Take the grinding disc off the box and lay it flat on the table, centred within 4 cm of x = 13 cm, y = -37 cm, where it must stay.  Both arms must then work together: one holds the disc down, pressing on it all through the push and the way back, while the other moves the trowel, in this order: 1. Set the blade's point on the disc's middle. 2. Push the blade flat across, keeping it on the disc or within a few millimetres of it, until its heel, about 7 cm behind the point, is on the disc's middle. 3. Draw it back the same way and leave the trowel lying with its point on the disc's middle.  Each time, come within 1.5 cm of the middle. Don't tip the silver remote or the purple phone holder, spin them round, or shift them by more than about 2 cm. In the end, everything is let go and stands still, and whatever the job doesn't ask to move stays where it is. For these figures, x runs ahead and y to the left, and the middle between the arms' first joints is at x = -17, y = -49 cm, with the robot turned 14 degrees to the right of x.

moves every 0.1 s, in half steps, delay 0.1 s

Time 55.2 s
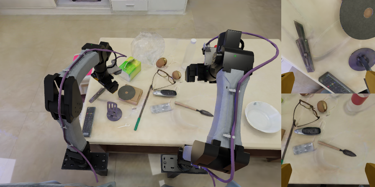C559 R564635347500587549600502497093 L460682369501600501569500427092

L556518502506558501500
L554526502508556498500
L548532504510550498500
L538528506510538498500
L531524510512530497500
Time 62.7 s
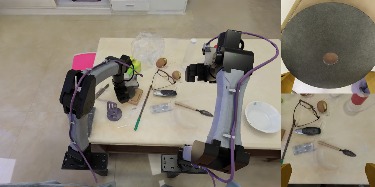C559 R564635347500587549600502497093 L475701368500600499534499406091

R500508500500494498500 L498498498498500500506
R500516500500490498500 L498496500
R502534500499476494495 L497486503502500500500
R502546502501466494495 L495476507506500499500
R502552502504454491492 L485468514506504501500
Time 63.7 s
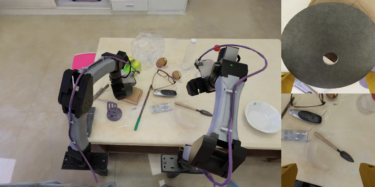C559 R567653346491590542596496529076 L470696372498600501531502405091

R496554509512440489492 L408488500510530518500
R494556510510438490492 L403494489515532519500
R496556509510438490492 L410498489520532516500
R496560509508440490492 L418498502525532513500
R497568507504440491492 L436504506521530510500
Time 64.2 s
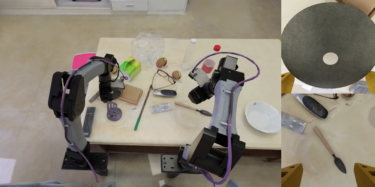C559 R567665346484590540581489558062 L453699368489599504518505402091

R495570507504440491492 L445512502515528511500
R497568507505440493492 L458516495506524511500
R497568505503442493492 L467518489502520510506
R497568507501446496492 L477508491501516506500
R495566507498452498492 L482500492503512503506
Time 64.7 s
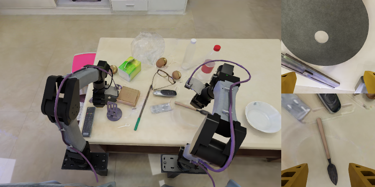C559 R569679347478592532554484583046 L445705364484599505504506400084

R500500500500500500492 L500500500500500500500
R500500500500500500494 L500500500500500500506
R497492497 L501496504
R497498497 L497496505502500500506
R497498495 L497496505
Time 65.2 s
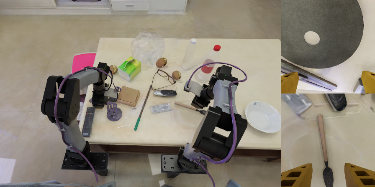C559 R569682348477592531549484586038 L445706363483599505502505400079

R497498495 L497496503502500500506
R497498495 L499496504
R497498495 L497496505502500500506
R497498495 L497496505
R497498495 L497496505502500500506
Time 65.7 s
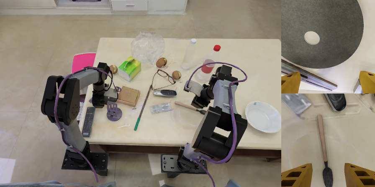C559 R569682348477592531549484586038 L445706363483599505502505400074

R497498495 L499496504
R497498495 L499496504502500500506
R497498497 L499496504
L499496504502500500506
L499496504
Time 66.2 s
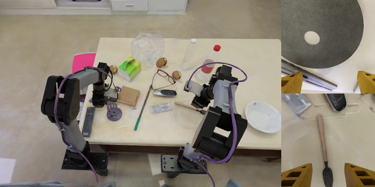C559 R569682348477592531549484586038 L445706363483599505502505400067

L499496504502500500506
L499496504
L499496504500500500506
L501496504
L501496504502500500506
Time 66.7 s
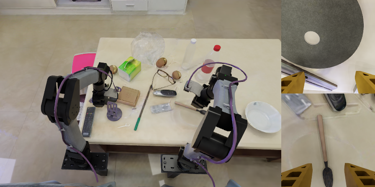C559 R569682348477592531549484586038 L445706363483599505502505400062

L501496504
L501496504502500500506
L501496504
L499496504502500500506
L498496502
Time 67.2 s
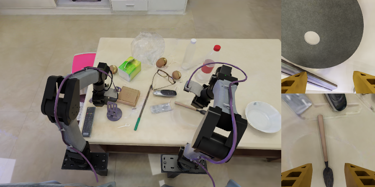C559 R569682348477593530549484586038 L445706363483599505502505400056

L501496504500500500506
L501498504
L501496504502500500506
L500496502
L500498502500500500506
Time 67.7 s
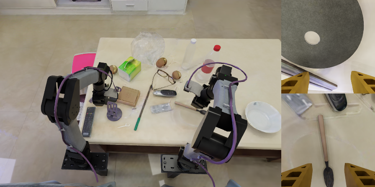C559 R569682348477593530549484586038 L445706363483599505502505400050

L500498502
L500498502500500500506
L500498502
L498498502500500500506
L498498502
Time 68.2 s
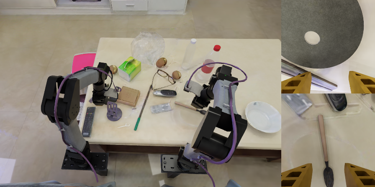C559 R569682348477593530549484586038 L445706363483599505502505400044

L500498502500500500506
hold
L500498502500500500506
hold
L500498502500500500506
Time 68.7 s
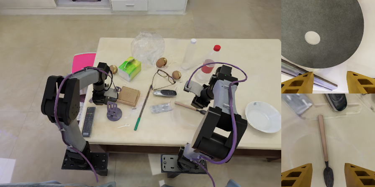C559 R569682348477593530549484586038 L445706363483599505502505400039

hold
L500500500500500500506
hold
L500500498500500500506
hold
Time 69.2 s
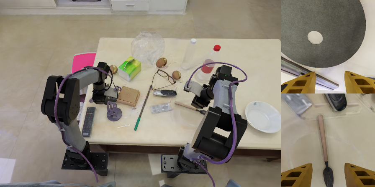C559 R569682348477593530549484586038 L445705363484598505502506400033

L500500498500500500506
hold
L500500498500500500506
hold
L500500498500500500506
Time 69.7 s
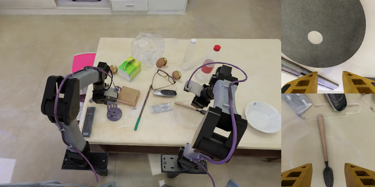C559 R569682348477592530549484586038 L445705363484598505502506400027

hold
L500500498500500500506
hold
L500500498500500500506
hold
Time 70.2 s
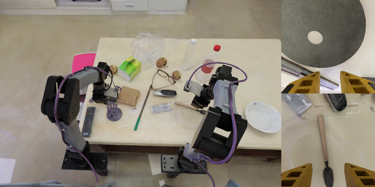C559 R569682348477592530549484586038 L445705363484598505502506400022

L500500498500500500506
hold
L500500498500500500506
hold
L500500498500500500506
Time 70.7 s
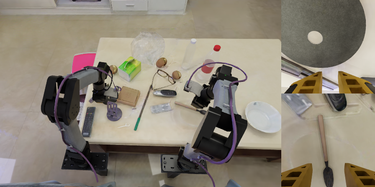C559 R569682348477592530549484586038 L445705363484598505502506400015

hold
L500500498500500500506
hold
L500500498500500500506
hold
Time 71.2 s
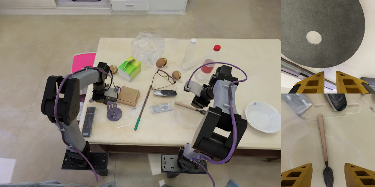C559 R569682348477592530549484586038 L445706363484599505502506400009

L500500500500500500506
hold
L500498502500500500506
hold
L500498502500500500506
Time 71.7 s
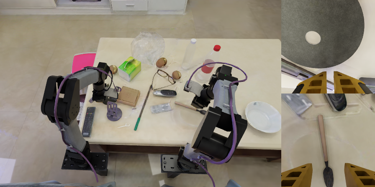C559 R569682348477592530549484586038 L445706363484599505502505400004

hold
L500498502500500500506
hold
L500498502500500500506
hold
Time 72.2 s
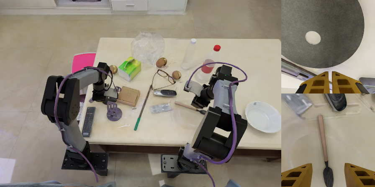C559 R569682348477592530549484586038 L445706363484599505502505400000

R500510502498496502500 L500496508500500500540
R499522504495494503500 L501492516500500500540
R498546511490486508500 L510486528500504498540
R498570517484480512500 L516484537498508498528
R496574517483480514500 L536494533491518496516
R495562515488482511500 L551512519483530496500
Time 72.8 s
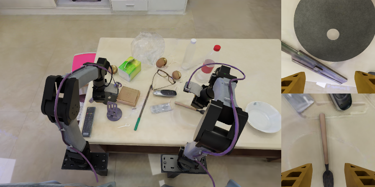C559 R569689349472594522544492590038 L446700370485598511502512401065

R497534513495488507500 L571528505478542495500
R496520511499492506500 L583532496476550491500
R496516509501494504500 L583530496477550489500
R495518505499496504500 L582528498477548489500
R495518505499496504500 L569528497479538490495
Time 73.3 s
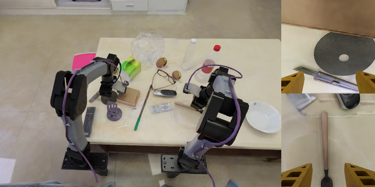C559 R569691350470593520540493591038 L459700373490599509479506402064

R497518503497498505500 L560530495482528492495
R497518503497498505500 L547530492483518496500
R497518503497498505500 L541530491485512497500
R497518503497498505500 L537530492487508497500
R497518503497498505500 L533530491487504497500
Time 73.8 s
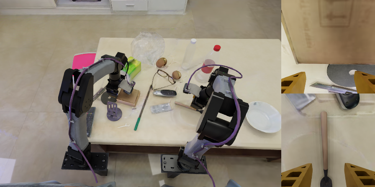C559 R569691350470593520540494591038 L469701375494600507465504406060

R497516503 L516528488487502499500
R497510503 L503524487487502499500
R498504500 L477522480487502499507
L458518477487504499507
L438518477490510500515
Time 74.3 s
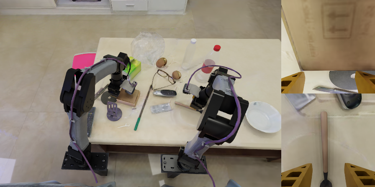C559 R569693350469593519540495592038 L469702374493600505464502407066

L429510483496516499511
R498504498 L452498494502516498506
L464496504505520497512
R498504498 L471502508507522496512
L466508505505520497506
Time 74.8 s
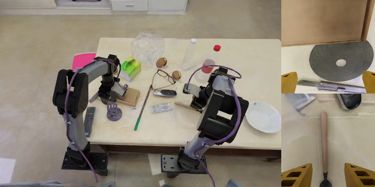C559 R569693351469593519540495592038 L458703372492600503460499408085

R498504498 L466506505503518497500
R500504498 L475504508505514497500
L481506506505514497500
L484508503503512497500
L482508504503510497500
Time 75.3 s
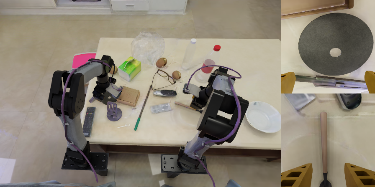C559 R569693351469593519540495592038 L452704372493600505453501412088

L486506503503508497500
L488508501503506497500
L490506502503506497500
L495506503
L497504503
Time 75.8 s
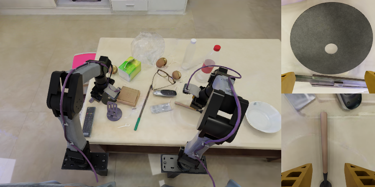C559 R569693351469593519540495592038 L450705372493600505451501413088

L498504502
hold
hold
hold
hold
hold
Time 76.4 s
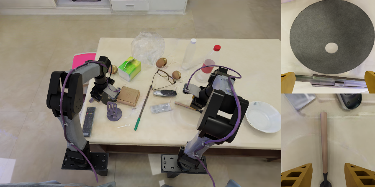C559 R569693351469593519540495592038 L450705372493600506450502413088

hold
hold
hold
hold
hold
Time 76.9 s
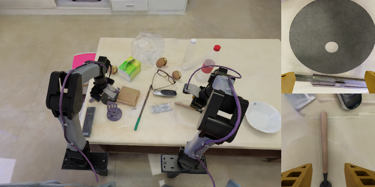C559 R569693351469593519540495592038 L450705372494600507449503414088

hold
hold
L500504500498498500494
L500508500496498501494
L500514500494498501507
L500518498494498501510
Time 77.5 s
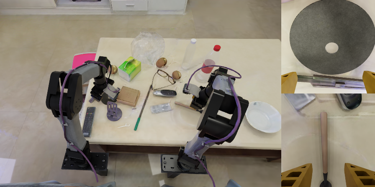C559 R569693351469593519540495592038 L450705372494600507449503414087

L500518500494498501506
L500518498494498501500
L500518500494498501500
L500518500494498501500
L500518500494498501500
L500518500494498501500
L500518500494498501500
L500518500494498501500
L500514500
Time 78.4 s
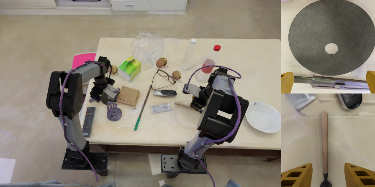C559 R569693350468593519540495592038 L450707372494600505449501414092

L500506502
hold
L501496504
L499496504
L500498502
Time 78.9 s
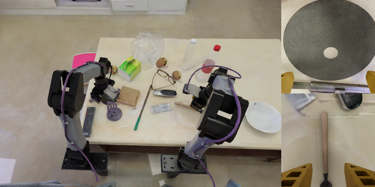C559 R569693350468593519540495592038 L450707372494600504449501414092

hold
hold
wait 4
L499506496496500501500
L499510494
L499512494494502501500
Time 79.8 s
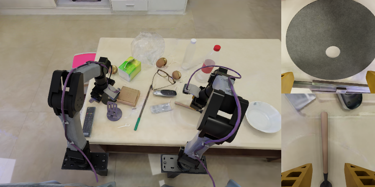C559 R569693350468593519540495592038 L450708373494600504450500413092

L498512492
L499510494
L500510492
L498510492
L498510492
L498510492
L498510492
L498510492
L498508492
L498508492
L498508492
L498508492
L499508494
L499508494
L500510492
L502512489494502501500
L502514489494502501500
L501518487492502502500
L501518487492502502500
L501518487492502502500
L501518487492502502494
L501518487492502502494
L501518487492502502488
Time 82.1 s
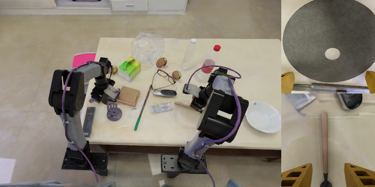C559 R569693350468593519540495592038 L450708373494600504450500413087

L501518487492502502488
L501518487492502502490
L501518487492502502491
L503518485492502500493
L505518485492500500500
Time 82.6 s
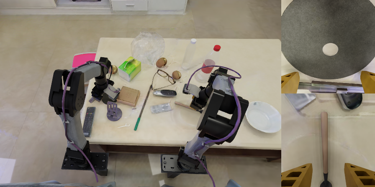C559 R569693350468593519540495592038 L449708373492600504450500413077

L505518485492500500500
L505518485492500500500
L503518485491500498507
L503518485491500498500
L503518485492500500500
L507518484492502500500
L505518485492502500500
L503518485491500498500
L503518485491500498500
L505518485492502500500
L507518484492502500500
L505518485491502498500
L503518485492500500500
L505518485492500500500
L505518485492502500500
L503518485491500498500
L503518485491500498516
L505518485491502498516
L507518484491502498510
L507518486494502499500
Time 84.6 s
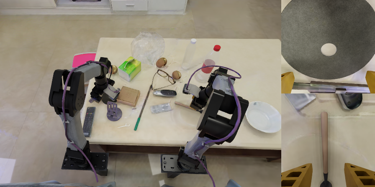C559 R569693350468593519540495592038 L449708373492600503450499413092

L508518488494502499500
L506518489494502499500
L503500493498500498500
L500482498502500500500
L502482498504492499500
L505480495503484497500
L507482492503470495500
L506484490505458495500
L507488486503454495500
L508490482501454496500
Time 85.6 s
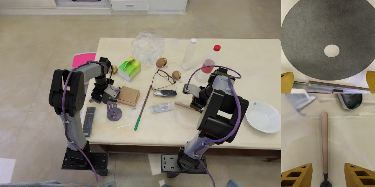C559 R569693350468593519540495592038 L449708372493600503461500408092

L505490485502466498500
L507490484502478498500
L509490484499488496500
L509490484499492496500
L511490483499494494500
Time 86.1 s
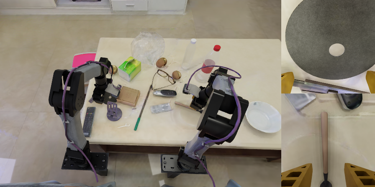C559 R569693350468593519540495592038 L449708372492600503475500403092

L511490483499494494500
L511490483499494494500
L511490483499494494500
L511490485499496494500
L511490485499496494500
L511490485499496494500
L511490485499496494500
L511490485499496494500
L511490485499496496500
L513492485500496498500
